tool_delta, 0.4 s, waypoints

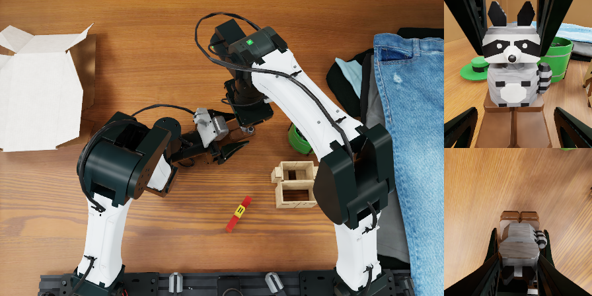R 70 750 329, 2 100 -1, 37 -2 -93, 32. L 58 814 322, 93 11 35, 35 -1 -94, 69. Camera 866, 2 95 32, 100 -2 0

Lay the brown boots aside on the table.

R500500493502500500493 L501499500500501500491
